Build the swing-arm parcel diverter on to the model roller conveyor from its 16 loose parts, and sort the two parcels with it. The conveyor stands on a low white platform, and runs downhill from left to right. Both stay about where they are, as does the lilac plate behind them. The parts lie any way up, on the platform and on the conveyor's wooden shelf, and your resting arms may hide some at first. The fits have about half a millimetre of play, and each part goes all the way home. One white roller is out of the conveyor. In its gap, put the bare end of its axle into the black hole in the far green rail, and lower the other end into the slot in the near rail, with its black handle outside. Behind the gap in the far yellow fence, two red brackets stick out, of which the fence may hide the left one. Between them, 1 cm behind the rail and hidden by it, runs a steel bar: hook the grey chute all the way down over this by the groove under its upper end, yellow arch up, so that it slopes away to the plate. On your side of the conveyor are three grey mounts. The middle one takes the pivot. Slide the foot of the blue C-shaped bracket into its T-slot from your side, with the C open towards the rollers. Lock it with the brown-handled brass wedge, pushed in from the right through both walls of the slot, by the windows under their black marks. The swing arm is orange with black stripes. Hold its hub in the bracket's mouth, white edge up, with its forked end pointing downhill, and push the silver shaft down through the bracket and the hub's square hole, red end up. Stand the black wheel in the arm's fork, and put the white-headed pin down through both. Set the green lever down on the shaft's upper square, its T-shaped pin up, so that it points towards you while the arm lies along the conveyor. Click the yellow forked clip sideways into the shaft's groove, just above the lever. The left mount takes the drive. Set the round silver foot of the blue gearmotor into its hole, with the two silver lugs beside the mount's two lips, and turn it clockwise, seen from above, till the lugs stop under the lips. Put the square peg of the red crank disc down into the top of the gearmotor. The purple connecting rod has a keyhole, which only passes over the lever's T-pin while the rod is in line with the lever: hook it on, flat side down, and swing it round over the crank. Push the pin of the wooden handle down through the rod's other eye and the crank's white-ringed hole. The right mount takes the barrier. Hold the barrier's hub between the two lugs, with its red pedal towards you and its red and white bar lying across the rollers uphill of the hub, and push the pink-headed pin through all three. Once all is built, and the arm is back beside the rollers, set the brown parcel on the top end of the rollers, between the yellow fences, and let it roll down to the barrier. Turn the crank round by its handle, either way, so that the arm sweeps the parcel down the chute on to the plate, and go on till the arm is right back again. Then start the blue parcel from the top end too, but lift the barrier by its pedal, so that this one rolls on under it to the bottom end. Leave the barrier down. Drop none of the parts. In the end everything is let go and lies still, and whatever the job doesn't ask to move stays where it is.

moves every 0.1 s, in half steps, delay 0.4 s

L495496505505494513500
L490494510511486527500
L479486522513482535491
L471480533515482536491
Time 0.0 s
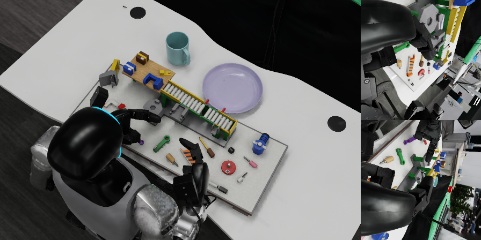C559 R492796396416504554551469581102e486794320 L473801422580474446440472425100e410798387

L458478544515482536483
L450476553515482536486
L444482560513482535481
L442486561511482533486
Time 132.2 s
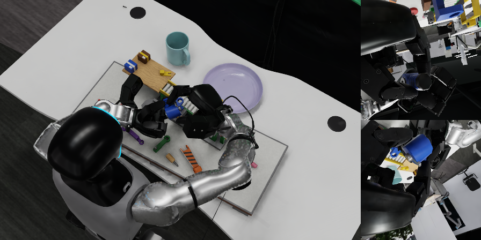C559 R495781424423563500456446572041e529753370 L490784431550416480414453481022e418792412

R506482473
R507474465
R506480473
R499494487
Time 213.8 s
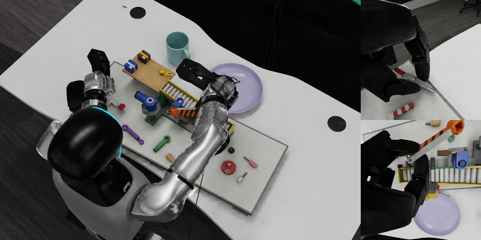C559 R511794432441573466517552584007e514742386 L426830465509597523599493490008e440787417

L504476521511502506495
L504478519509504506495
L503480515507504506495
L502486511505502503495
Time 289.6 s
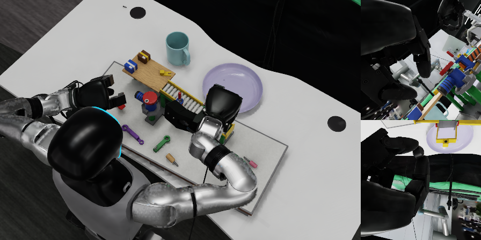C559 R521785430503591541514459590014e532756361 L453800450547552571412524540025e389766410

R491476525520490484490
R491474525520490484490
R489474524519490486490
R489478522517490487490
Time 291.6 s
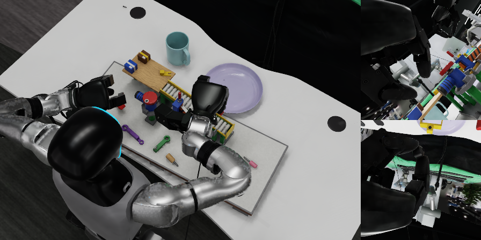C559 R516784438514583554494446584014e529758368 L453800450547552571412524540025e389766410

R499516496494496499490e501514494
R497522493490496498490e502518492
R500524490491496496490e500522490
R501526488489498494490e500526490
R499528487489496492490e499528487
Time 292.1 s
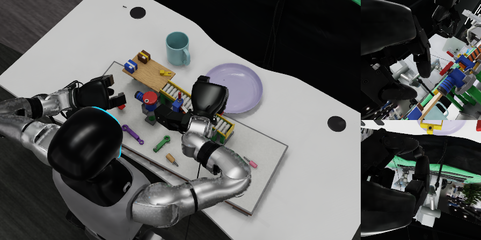C559 R515786437514584553493447585014e529760367 L453800450547552571412524540025e389766410

R501530484488498489490e497530487
R502534482486498489490e497532485
R503536478484498487490e495532483
R505536475482500486490e496534481
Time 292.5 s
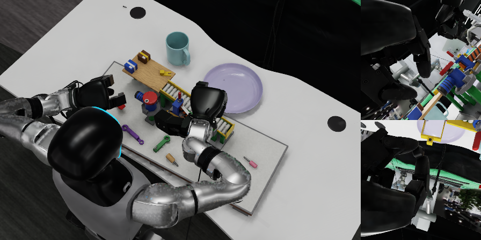C559 R515791435516586548491453588014e529764365 L453800450547552571412524540025e389766410

R508536471483502484490e494534478
R509536467483504482490e492534478
R510536463481506482490e493532476
R512534462479506481490e491530476
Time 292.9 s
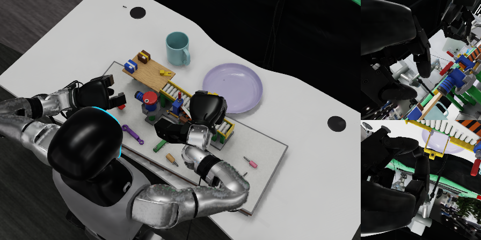C559 R516797431522589539487463592014e529770362 L453800450547552571412524540025e389766410

R515532458480508479490e491530476
R515532456480510479490e489528473
R515530456482512480490e489526475
R513526456483512482490e489524475
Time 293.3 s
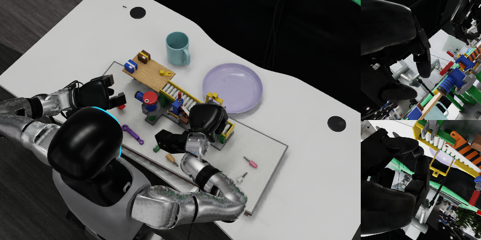C559 R519804424533590527488475596014e527776358 L453800450547552571412524540025e389766410

R513524456483512482490e489520475
R511522457483512484490e488518477
R509518459485512485490e490516480
R506516462486510487490e492514482
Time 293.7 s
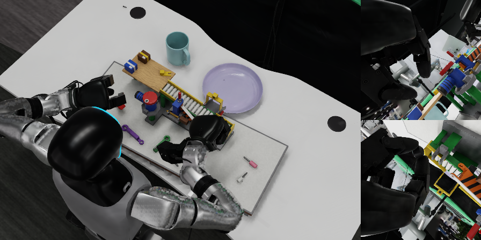C559 R522809417546588514493488599014e525780353 L453800450547552571412524540025e389766410

R505514468489508492490e491512484
R501514476491506494490e492510488
R497512483493504496490e495506493
R494510491e496504497
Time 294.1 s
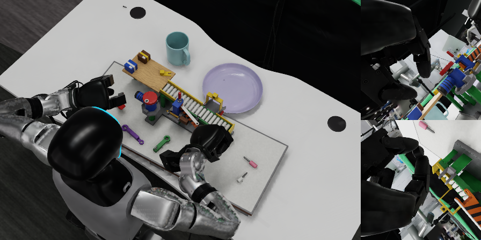C559 R525812410555583503501496600014e524783350 L453800450547552571412524540025e389766410

R491510492
R489510492495498503490
R489512492495498505490
R491510492495498505490
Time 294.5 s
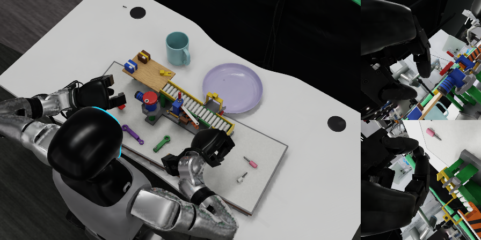C559 R527812407559581499504498600014e523784348 L453800450547552571412524540025e389766410

R491508494
R493506496
R495506497
R498504500
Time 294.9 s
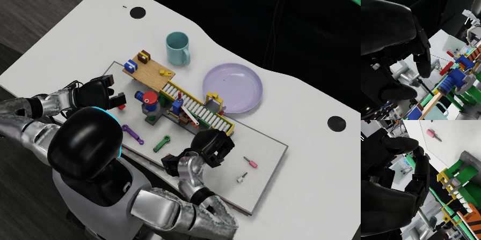C559 R526813407558581498504499600014e523784348 L453800450547552571412524540025e389766410

hold
hold
hold
hold
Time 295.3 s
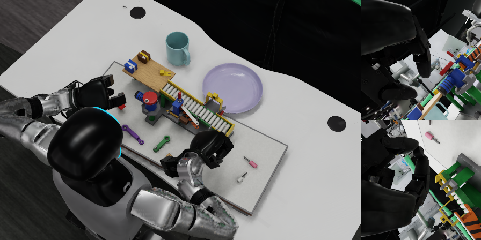C559 R526813406557582497504501600014e523784348 L453800450547552571412524540025e389766410

R500518500
R500538500
R502534498
R504532499
R504532499
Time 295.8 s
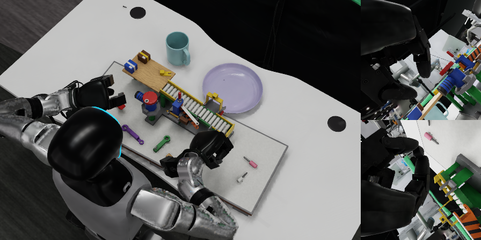C559 R525814407557582498503500600014e522785348 L453800450547552571412524540025e389766410

R502536498
R505524497
R504518499500500498490
R503518496e500500508
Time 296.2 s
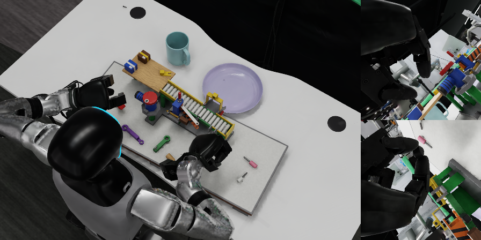C559 R525821407557582498503500600014e520787348 L453800450547552571412524540025e389766410

R503520496e500500508
R501520496
R502520498
R502518498
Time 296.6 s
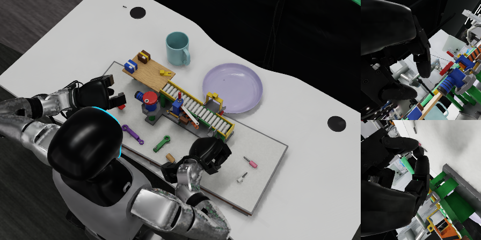C559 R525824407557582499503500600014e519789348 L453800450547552571412524540025e389766410

R503516496
R503508496
R500504498
R503502496
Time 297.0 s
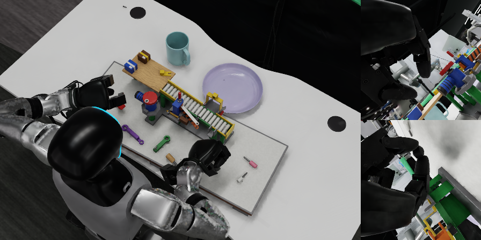C559 R525827407557582499502500600014e518789349 L453800450547552571412524540025e389766410

R503502496
R502502498
R502502498
hold
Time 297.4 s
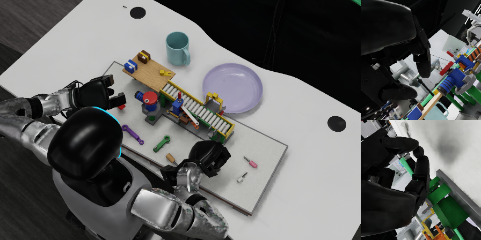C559 R525828407557582499503500600014e518790349 L453800450547552571412524540025e389766410

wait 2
R500506500
R500510500
R500514498
R500512500
R500512500
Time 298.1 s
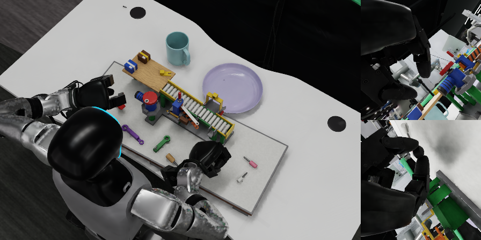C559 R525829407558582498503500600014e518790349 L453800450547552571412524540025e389766410

R500512500
R500508500
hold
hold
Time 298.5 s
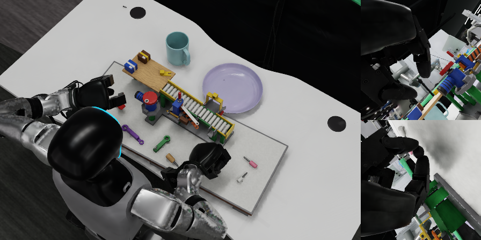C559 R525831406558582498503500600014e517790349 L453800450547552571412524540025e389766410

hold
R500500500500502502523
R500502500500502502523
R500500500500500502517
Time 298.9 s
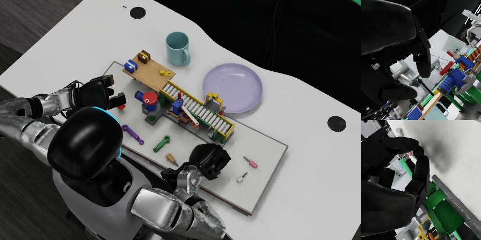C559 R525832406558582498503500600014e516791349 L453800450547552571412524540025e389766410

R500500500500500502512
R500500500500500500509
R498500502500500500507
R498500502500500500506
R500500500500500500505
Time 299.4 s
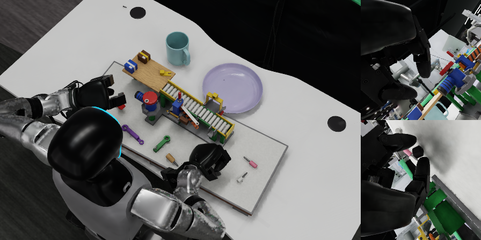C559 R526832406557582497504501600025e516791349 L453800450547552571412524540025e389766410

R500498500500500500505
R500498500500500500505
R502496500501500515500
R504492501502500529500
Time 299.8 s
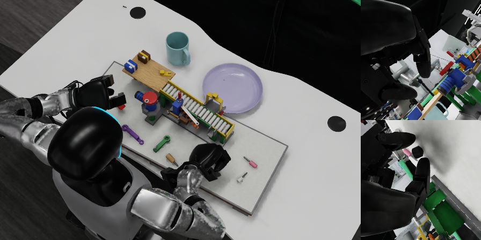C559 R525832406557582497504501600028e516791349 L453800450547552571412524540025e389766410

R502490500502500539500
R498490502503500544500
R498490502503500546500
R500488502503500546500
R498490502503500546500
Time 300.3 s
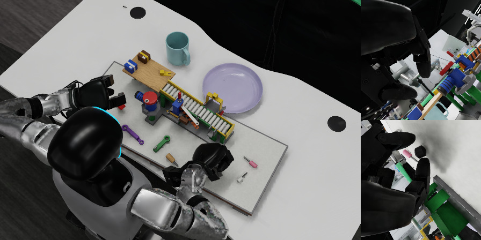C559 R527831406546589498504501600028e519789347 L453800450547552571412524540025e389766410

R497490504505500546500
R497494504505500546500
R499494504505502544500
R502496502503502544500
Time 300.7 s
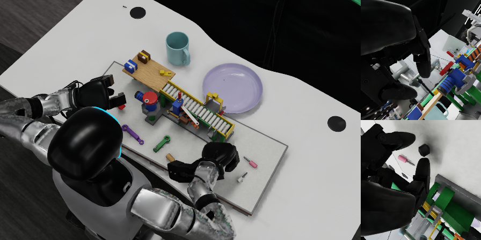C559 R527830405522597498504501600028e522785344 L453800450547552571412524540025e389766410

R502496502503502544500
R504496503503504546500
R503494505505504546500
R505490505507504544500
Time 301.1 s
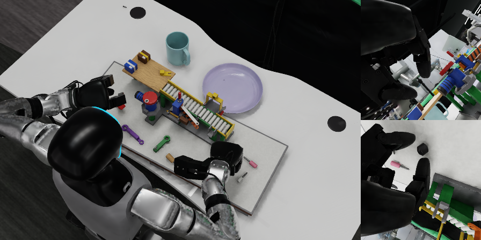C559 R527829406497600499504501600028e524783342 L453800450547552571412524540025e389766410

R505490505507504544500
R505488507507504544500
R505490507505504546500
R503490505506502532500
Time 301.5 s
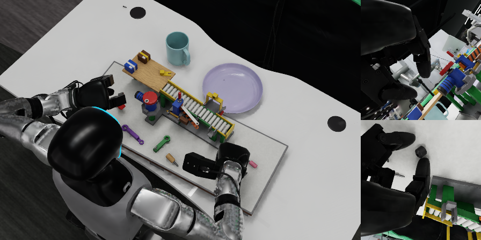C559 R526830405471596499504502600028e525782342 L453800450547552571412524540025e389766410

R505490505505504515500
R505488505505504505500
R505490507504504503500
R503490507
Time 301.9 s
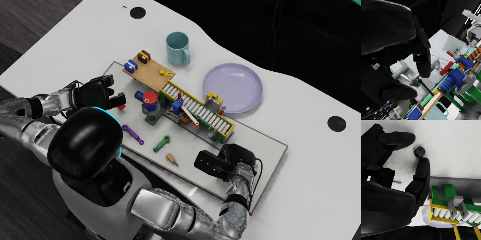C559 R526830405450587501505502600028e525782344 L453800450547552571412524540025e389766410

R503490505
R503490505
R504494503
hold
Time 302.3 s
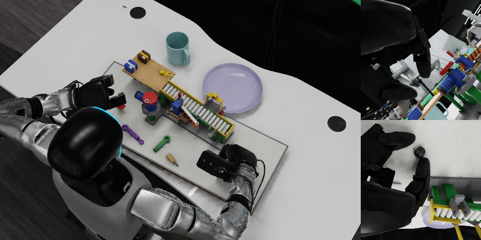C559 R527830405449586501505502600028e525782345 L453800450547552571412524540025e389766410

hold
hold
R502506500499502504500
R502512500501504506500
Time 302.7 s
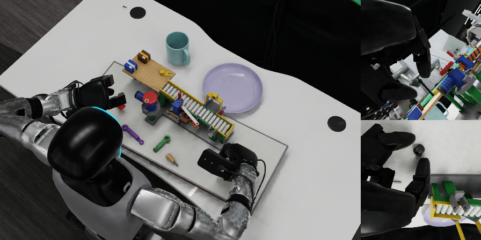C559 R527829406448585503506500600028e525782345 L453800450547552571412524540025e389766410

R500516502501504506500
R493514503
R491514502
R492512500
R492512498500498500493
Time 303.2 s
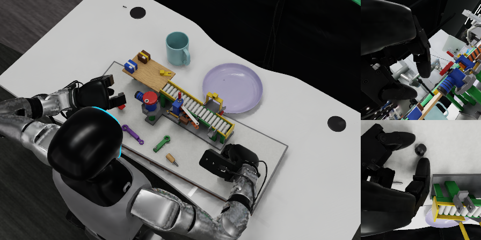C559 R527830406447584503508501600028e525782346 L453800450547552571412524540025e389766410

R495512497498498500493
R495510497498498500473
R495506497498498500475
R494504499500496500486
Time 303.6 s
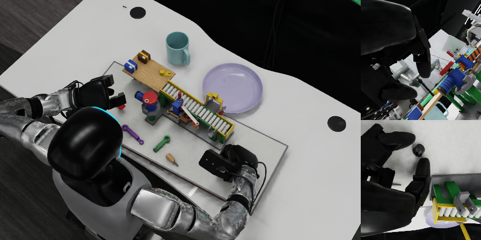C559 R527832406446584505509500600028e524783346 L453800450547552571412524540025e389766410

R494504499500496500489
R496504499500498500489
R496504499498500500489
R496504499
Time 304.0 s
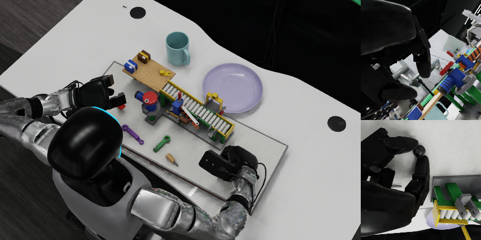C559 R527832406445584505509500600015e524783347 L453800450547552571412524540025e389766410

R496502499
R496502497
R498502498
hold
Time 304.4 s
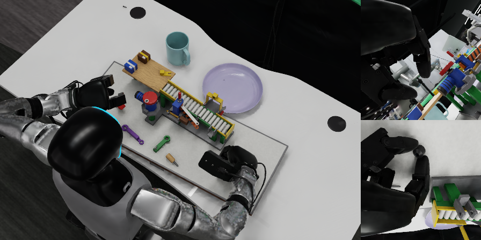C559 R527832406446584505508500600015e524783347 L453800450547552571412524540025e389766410

hold
hold
hold
hold
